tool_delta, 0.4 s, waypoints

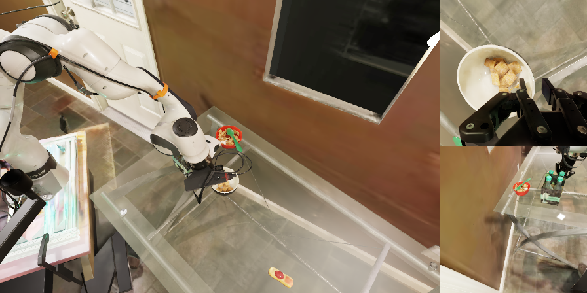R -33 892 515, 20 98 4, -97 20 -16, 29. Camera 949, 1 79 61, 100 -1 0

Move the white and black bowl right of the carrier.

R500496501501500500471
